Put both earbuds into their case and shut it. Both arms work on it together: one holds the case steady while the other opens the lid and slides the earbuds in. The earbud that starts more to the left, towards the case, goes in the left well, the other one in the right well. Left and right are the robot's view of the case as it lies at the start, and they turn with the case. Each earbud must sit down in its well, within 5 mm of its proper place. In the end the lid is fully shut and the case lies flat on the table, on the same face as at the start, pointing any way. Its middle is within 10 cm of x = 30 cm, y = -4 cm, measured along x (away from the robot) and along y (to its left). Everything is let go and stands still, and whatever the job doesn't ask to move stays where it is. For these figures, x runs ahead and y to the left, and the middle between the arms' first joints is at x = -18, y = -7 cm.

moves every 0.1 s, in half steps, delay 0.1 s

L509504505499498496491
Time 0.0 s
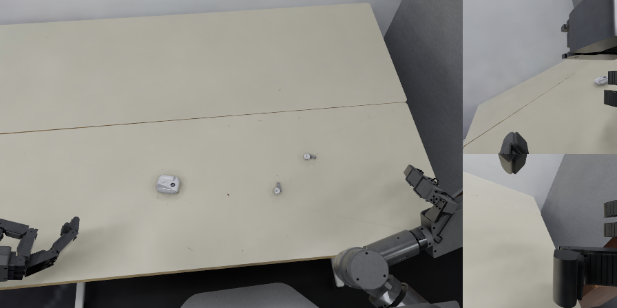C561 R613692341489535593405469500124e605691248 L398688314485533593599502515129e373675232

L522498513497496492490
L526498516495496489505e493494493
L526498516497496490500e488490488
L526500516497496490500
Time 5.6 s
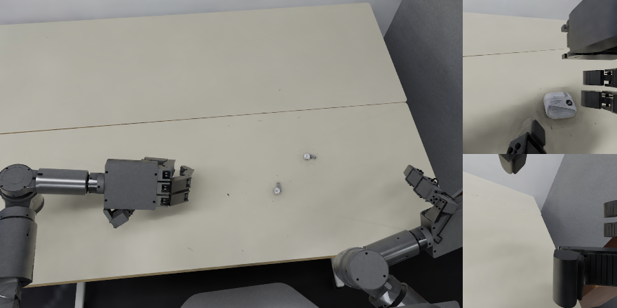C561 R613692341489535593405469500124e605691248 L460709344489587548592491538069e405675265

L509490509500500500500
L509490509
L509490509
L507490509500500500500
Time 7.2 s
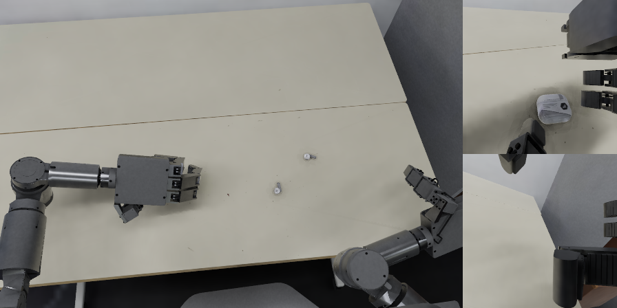C561 R613692341489535593405469500124e605691248 L464710346486588545592495538069e408673268

L503488507
L503488505
L503488505
L503490507
L501494504
L502496502
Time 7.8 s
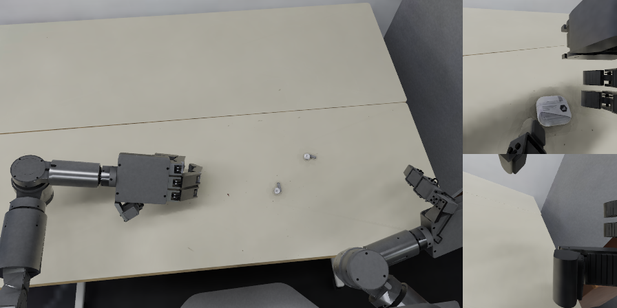C561 R613692341489535593405469500124e605691248 L464709346486588545592495538069e408672269

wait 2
L499498508500506500507
L500500512500512500507
L500500512500512500500
L501498508500506500500
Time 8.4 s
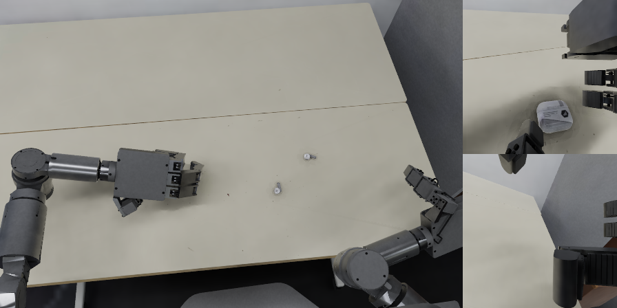C561 R613692341489535593405469500124e605691248 L465709349489588546594494533074e408669273

L499502504
L499508504500502500500
L501510504500504500500
L501508504
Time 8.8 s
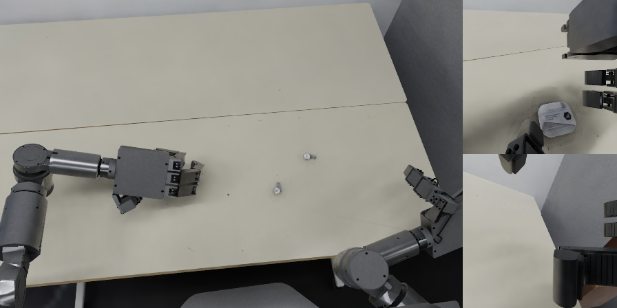C561 R613692341489535593405469500124e605691248 L464710350491588546595494530075e409665276

L500506502
L500506502500502500500
L500506502
L500504502
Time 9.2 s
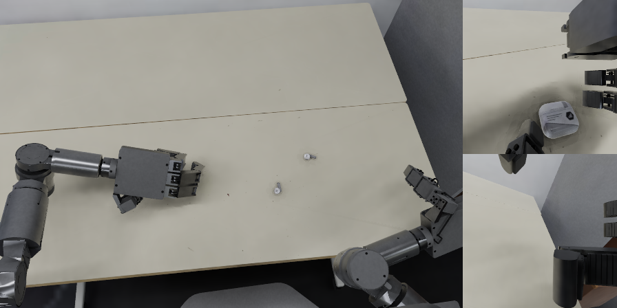C561 R613692341489535593405469500124e605691248 L464711350491588546596494529075e409663278

L502504502
hold
L500502502
L500504500
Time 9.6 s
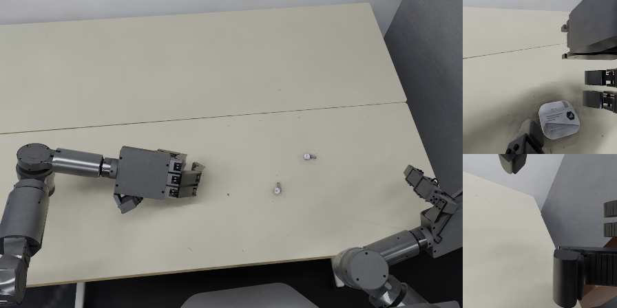C561 R613692341489535593405469500124e605691248 L465712350491588546596494529075e410663279

L500504500
L500504500
L500504500
L500504500
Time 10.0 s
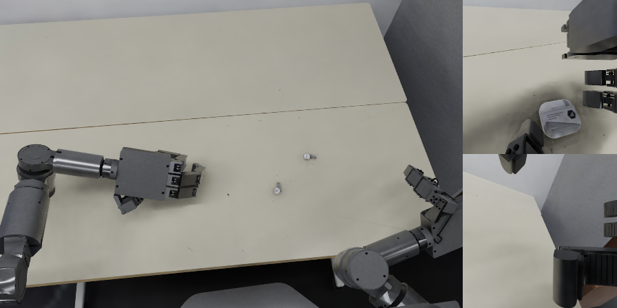C561 R613692341489535593405469500124e605691248 L465713350491588546596494529075e410662279

L500504500
L500504500e503490508
L500504500e503490508
L500506500e505492509
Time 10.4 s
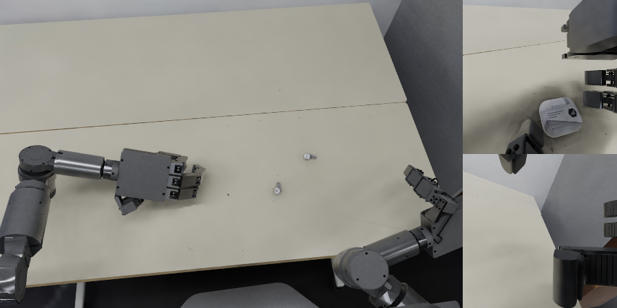C561 R613692341489535593405469500124e605691248 L465714350491588546596495528075e410662279

Le505492509
Le503492507
Le503492507
Le505494507
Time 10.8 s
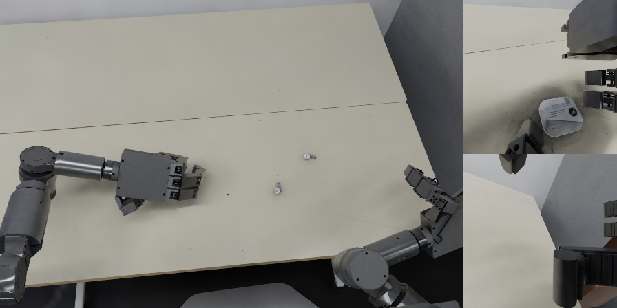C561 R613692341489535593405469500124e605691248 L465715350491588546596495528075e410662280

Le505494507
Le505494507
Le505494507
Le503494507
Le503492507
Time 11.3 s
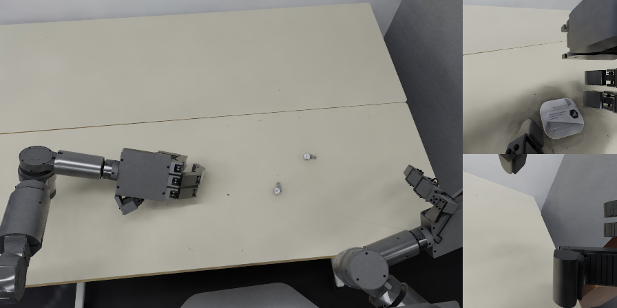C561 R613692341489535593405469500124e605691248 L465714350491588546596494529075e410662280

Le505494507
Le505494507
Le503494507
Le503492507
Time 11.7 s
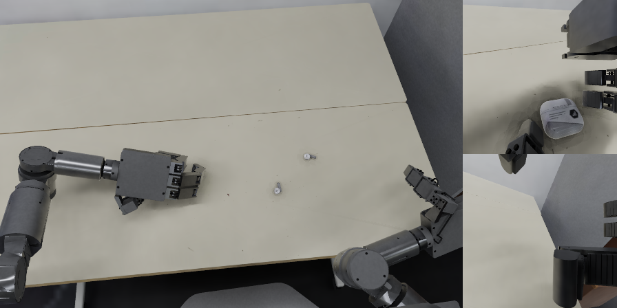C561 R613692341489535593405469500124e605691248 L465714350491588546596494529075e410662280

L498502502e501490508
L498504500e501490508
L498504500500502500488
L498504500500502500488
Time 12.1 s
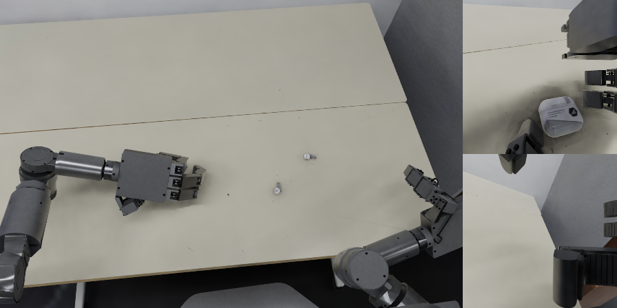C561 R613692341489535593405469500124e605691248 L465715350492588546596494528068e409661280

L500502500500500500491
L500504500500500500487
L500502500500500500505
hold
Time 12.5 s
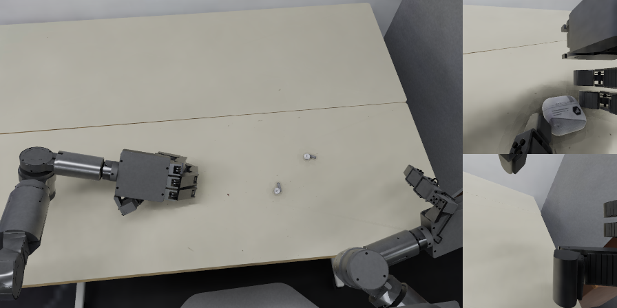C561 R613692341489535593405469500124e605691248 L464715350492588547596493528049e409660281

hold
L500502500500500500505
L501500492500496500505
L500498486500490500500
L501502482500490500500
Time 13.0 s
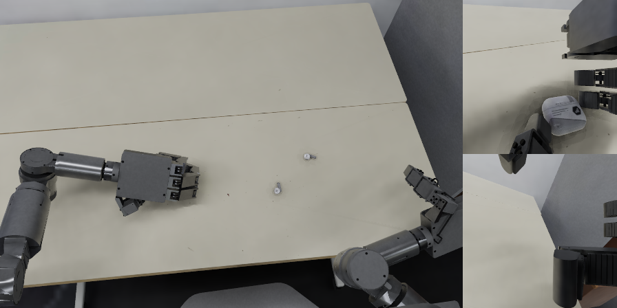C561 R613692341489535593405469500124e605691248 L465715350491588547596494529050e409662279

L502502484500492500500
L502502488
L500502488500494500500
L499500490500492500500e506524473
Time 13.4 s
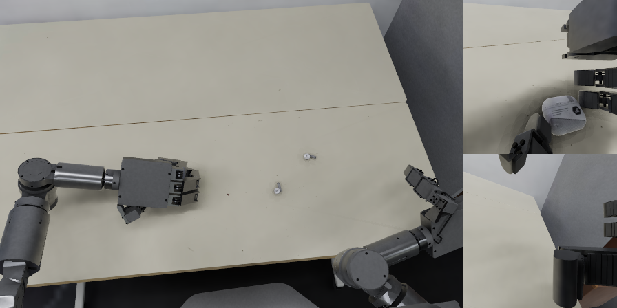C561 R613692341489535593405469500124e605691248 L465715346488588546594494535050e407670271

L501502490e507522477
L499500492500496500500
L501500492500494500500
L501500494
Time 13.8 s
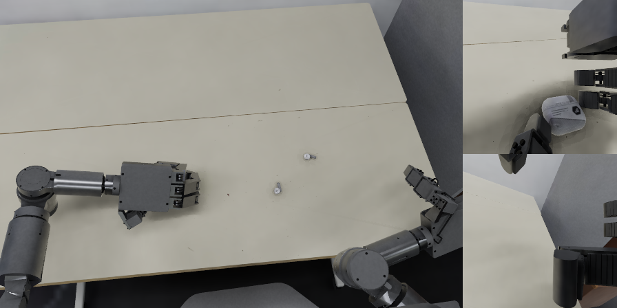C561 R613692341489535593405469500124e605691248 L465715344486588545592495539050e408674266

L501500494500496500500
L499502494
L501502494500496500500
hold
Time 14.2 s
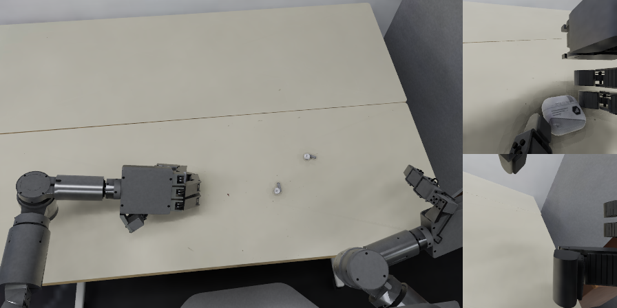C561 R613692341489535593405469500124e605691248 L465715343485588545591495542050e408676263

hold
hold
L498498500500500498519
L498494500500500500519
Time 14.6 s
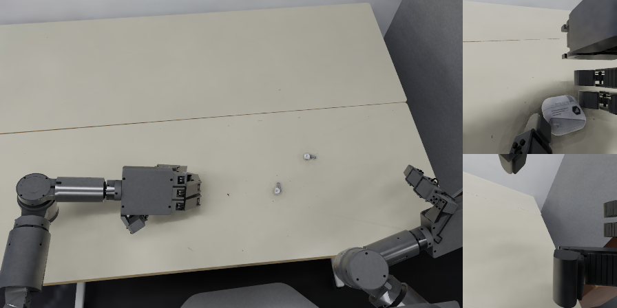C561 R613692341489535593405469500124e605691248 L465715343484588545590494542054e408677262

L500494500500500500520
L500494500500500500515
L500496498500512500506
L502498498502526500500
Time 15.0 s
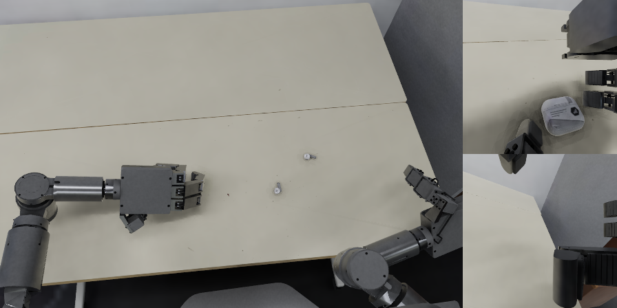C561 R613692341489535593405469500124e605691248 L465714343484588544590495543077e407677262

L502500498500524500493
L500500502500516498493
L500502500500516498500
L502502498498512500500
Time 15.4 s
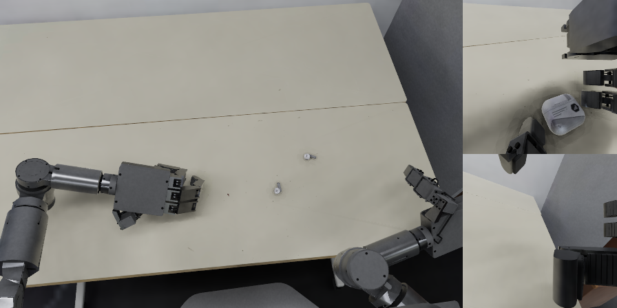C561 R613692341489535593405469500124e605691248 L465715342493588547596494526069e407670271

hold
hold
hold
hold
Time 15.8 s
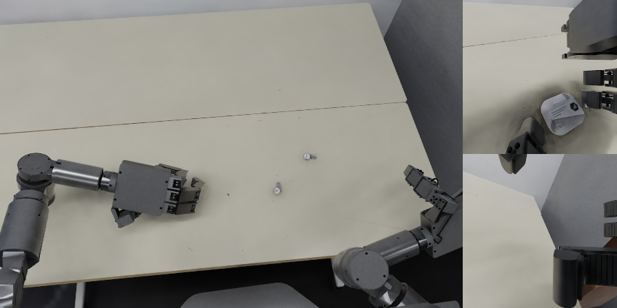C561 R613692341489535593405469500124e605691248 L465715342494588546597494523069e408667275

L504502503
L505506505
L504506503500500500492
L502506500500500500492
L500506500500500500496
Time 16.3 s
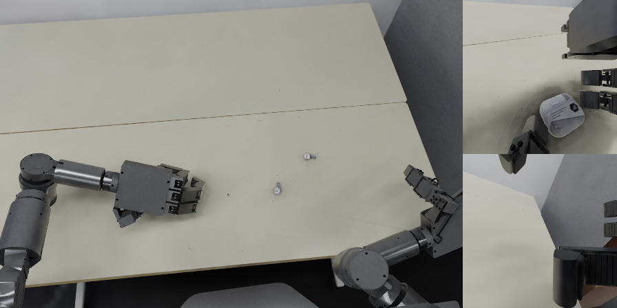C561 R613692341489535593405469500124e605691248 L466716343495588546597494523061e408666275

L500506500500500500493
L500504500500500500505
hold
L500500500500500500489
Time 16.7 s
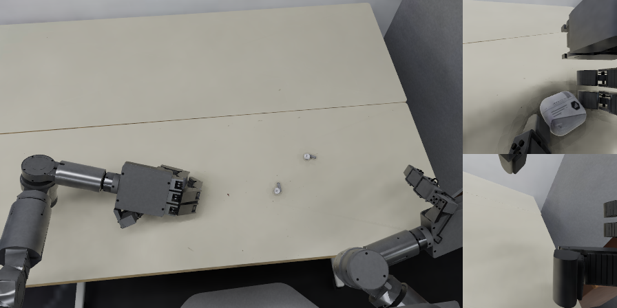C561 R613692341489535593405469500124e605691248 L466717343495588546597494523054e409666276

L500500500500500500489
L500500500500500500506
hold
hold
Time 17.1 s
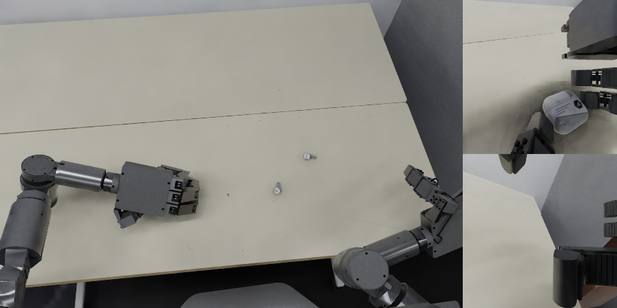C561 R613692341489535593405469500124e605691248 L466717343495588546597494523043e409666276

L500500500500500500506
L500500500500500500506
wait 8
L500494500
L500488500
L500482500
L500478500
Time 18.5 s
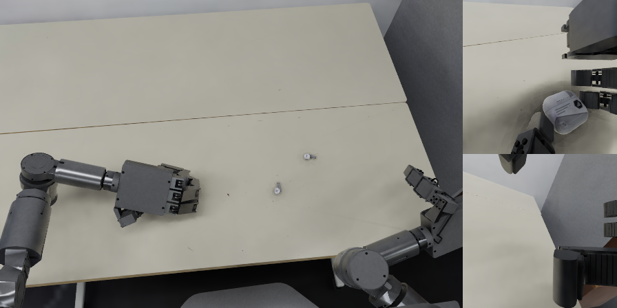C561 R613692341489535593405469500124e605691248 L466716343494588547597494522043e409666276

L500488500
hold
hold
hold
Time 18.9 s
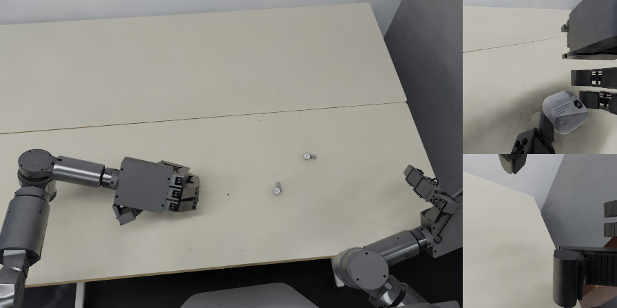C561 R613692341489535593405469500124e605691248 L466713343495588547597494522043e408666275

L500488500502500500500
L502476500
L504474503504500501500
L504474503506500501500
L504474503
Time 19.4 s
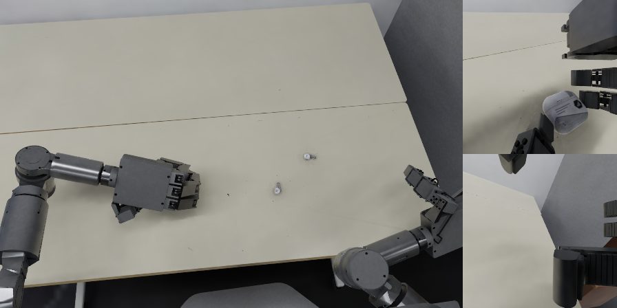C561 R613692341489535593405469500124e605691248 L467708343494587549597494522043e408667274

L502474502504500499500
L507476507516500500500
L513480510526500502500
L511486508520500499500
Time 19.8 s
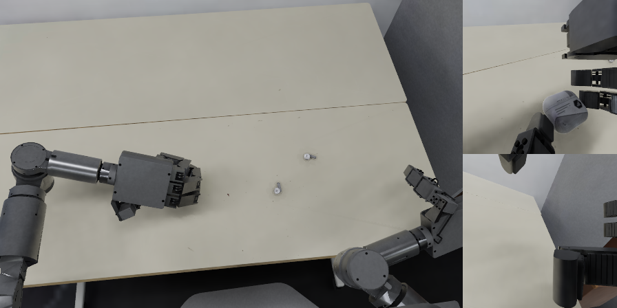C561 R613692341489535593405469500124e605691248 L468703344494584554597493522043e407668273

L513488508520500499500
L517486510528500500500
L511490508520498501500
L511490508518498501500
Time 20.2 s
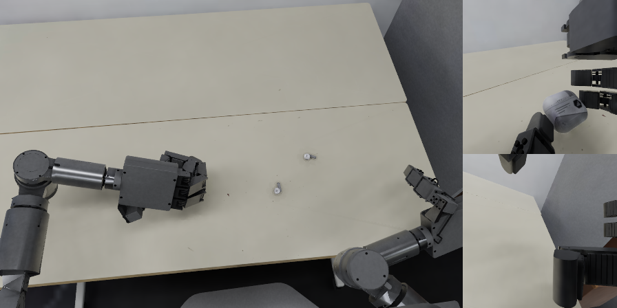C561 R613692341489535593405469500124e605691248 L471700347494572570597488520043e407672268

L517486510528500500500
L513490508520500501500
L511490508520500501500
L515486510528500500500
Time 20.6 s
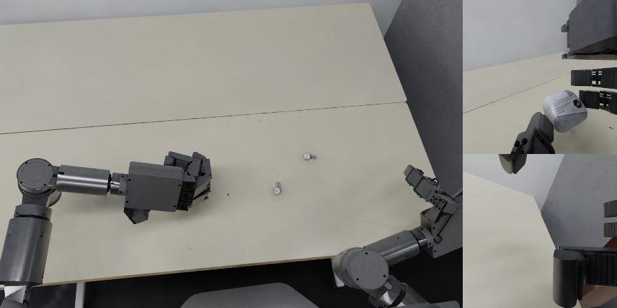C561 R613692341489535593405469500124e605691248 L473698348494560580597486518043e408675265

L513490508520498501500
L513490508518498501500
L516486512526500500500
L513490508520500501500
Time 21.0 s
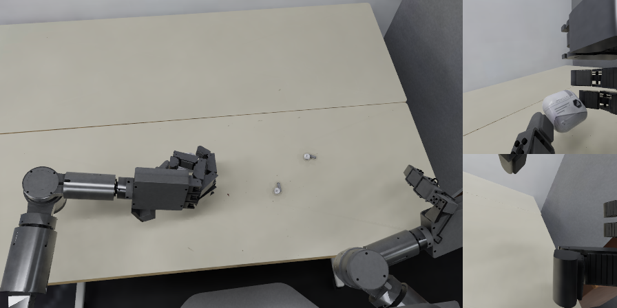C561 R613692341489535593405469500124e605691248 L477694351493541591597483515043e409678261

L513490508520500501500
L517486510528500500500
L511490508520498499500
L511490508518498499500
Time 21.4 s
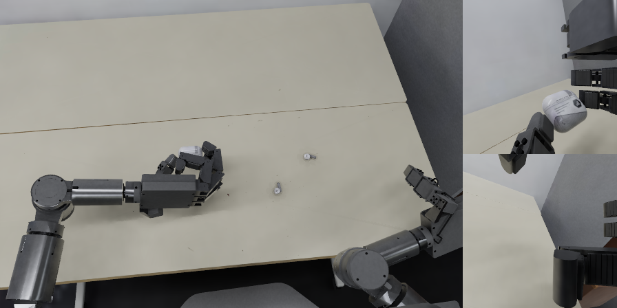C561 R613692341489535593405469500124e605691248 L480691353493524597597480512043e411680259

L517486510526500500500
L513490508520500501500
L513490508520498501500
L516486512526498500500
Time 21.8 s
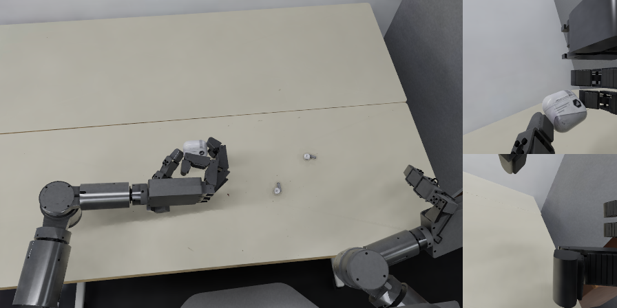C561 R613692341489535593405469500124e605691248 L483688355492507599597479509043e414681257

L513490508518500501500
L511490510520500501500
L514486512528500500500
L513490508518500499500
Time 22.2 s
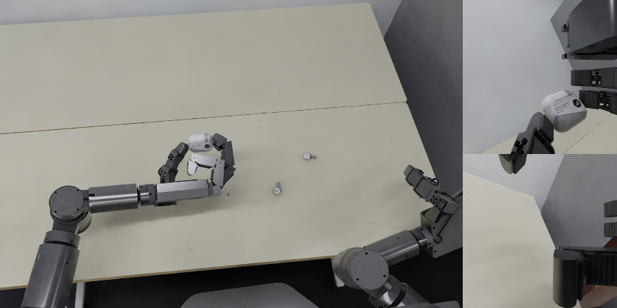C561 R613692341489535593405469500124e605691248 L486685358493488599598478505043e417682256

L506496503
hold
hold
hold
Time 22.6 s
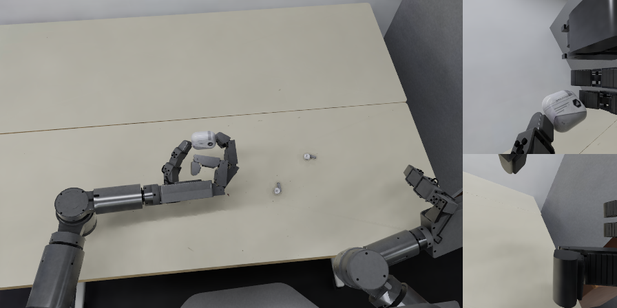C561 R613692341489535593405469500124e605691248 L487685358493483598597478503043e418682256

R497502504498498500500e500500502
R486508516494494501500e499500510
R471512532488490502500e495500521
R455516546482484501500e492500529
R439520556476476499500e493498537
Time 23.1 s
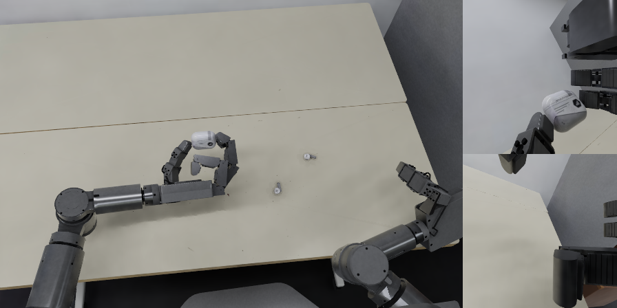C561 R609695346483542589405468497124e604690251 L487685358493483598597478503044e418682256

R424522566472470498500e491496545
R409518570470466498500e488494553
R395512570470460496500e487490559
R383504568471454492500e487488563
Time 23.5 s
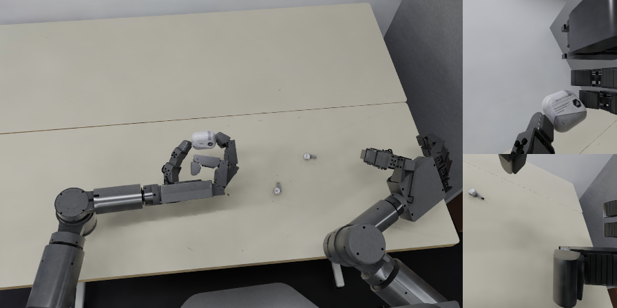C561 R591700360465561571407468482124e602689261 L487685358493483598597478503044e418682256

R373496565472450486500e486482567
R366486557474446482500e484478568
R362474547479442479500e486474569
R361462537483440475500e486468571
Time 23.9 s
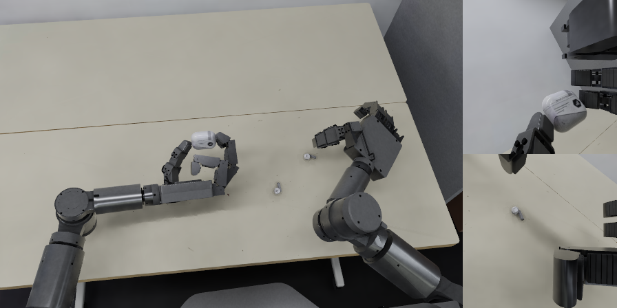C561 R564699373453579538416473453124e599685276 L487685358493483598597478503044e418682256

R365454527488440474500e484464568
R368446517494438473500e484460566
R374438506500438470500e487456565
R383434497505442468500e485454561
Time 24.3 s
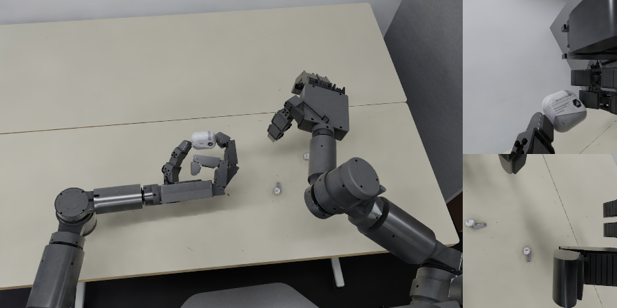C561 R534689378461592510441484421124e596677290 L487685358493483598597478503044e418682256

R392430492509444469500e486452557
R401426486514446472500e489450551
R412428481516452476500e489452545
R422432479516456476500e488454541
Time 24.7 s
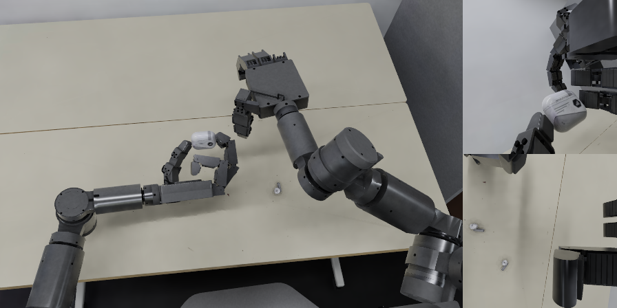C561 R512674376482598505477501403124e593667302 L487685358493483598597478503044e418682256

R433436476517460478500e491456535
R443442478516466484500e494462529
R454452479516472486500e495466523
R464460483514478490500e495472518
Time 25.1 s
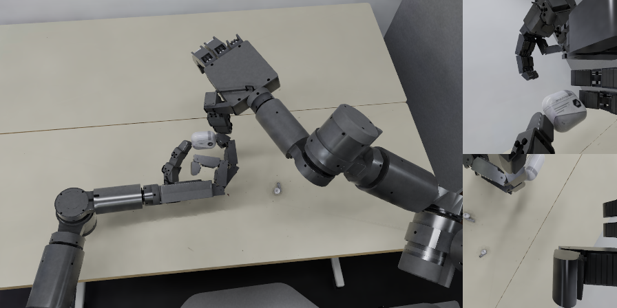C561 R498661371494599515506515401124e591659309 L487685358493483598597478503044e418682256

R474470486509484493500e496480512
R485484492505492497500e497488506
R494494497e498496502
hold
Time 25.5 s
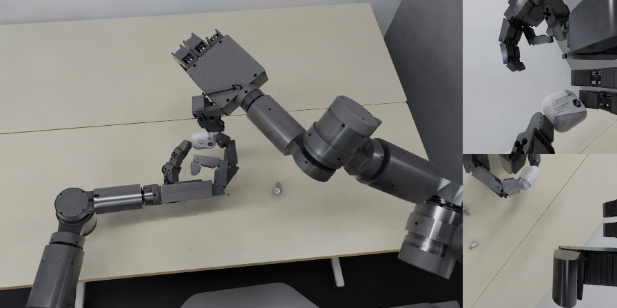C561 R494656369497598520517520404124e591655311 L487685358493483598597478503044e418682256

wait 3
R496512499
R490522497
R488524496
R486524496e481530467
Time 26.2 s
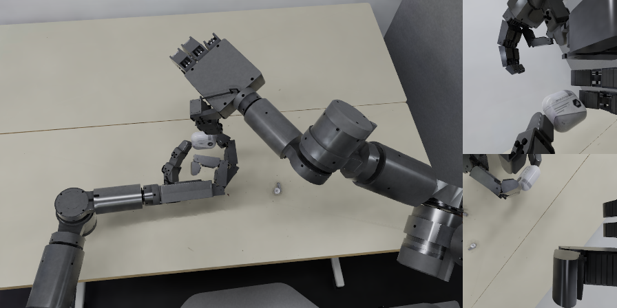C561 R493658369498598521517521404124e590656311 L487685358493483598597478503044e418682256

R490518499e481530465
R490516497
R490518497
R490518499
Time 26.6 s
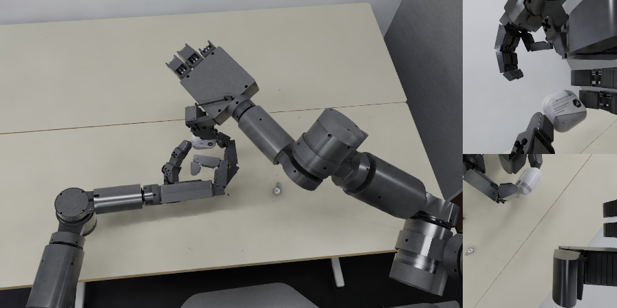C561 R490662368498598521517521404124e587661305 L487685358493483598597478503044e418682256

R492516499e487518476
R494514497e486520474
R492514497
R494512499
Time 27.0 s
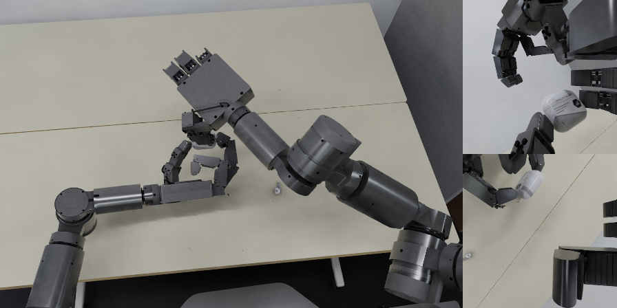C561 R488666368497598521517521404124e585663301 L487685358493483598597478503044e418682256

R496510499
R496510501
R497510504
R498508502
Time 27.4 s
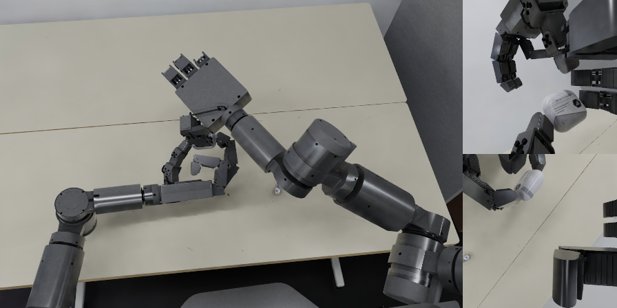C561 R488668368498598521517521404124e584664300 L487685358493483598597478503044e418682256

R498506502e494508487
R498506502e494508487
R496506499
R498506502
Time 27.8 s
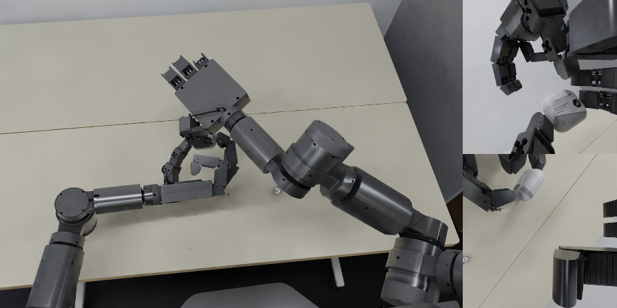C561 R487670368498598521517521404124e583665298 L487685358493483598597478503044e418682256

R500506502
R500504500
R498504500
R498504502
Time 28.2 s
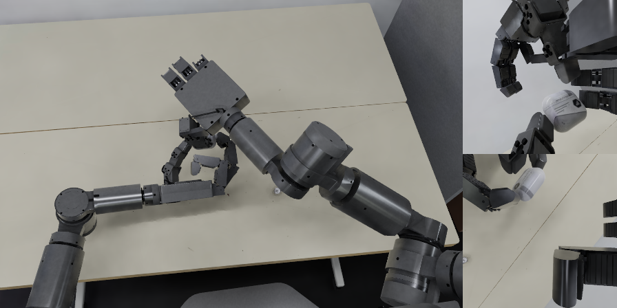C561 R487671368498598521517521404124e583665298 L487685358493483598597478503044e418682256

R500504502
R500504502
R498504502
R498506500
